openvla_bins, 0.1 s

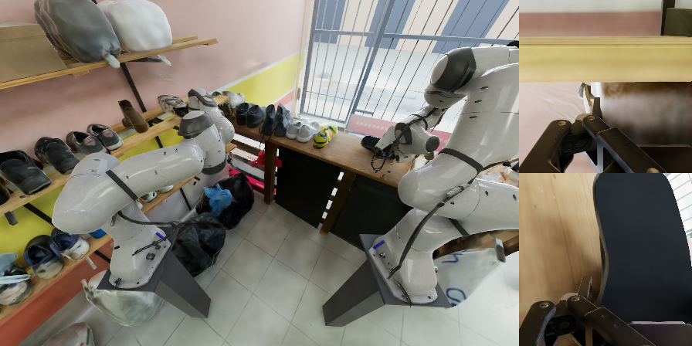R 719 -158 1118, -4 -11 99, 59 -80 -6, 85. L -488 -403 1124, -84 -33 43, -54 57 -62, 70. Camera 716, -2 -72 -69

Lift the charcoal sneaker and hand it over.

128 128 128 128 128 128 130 128 128 128 128 128 128 255
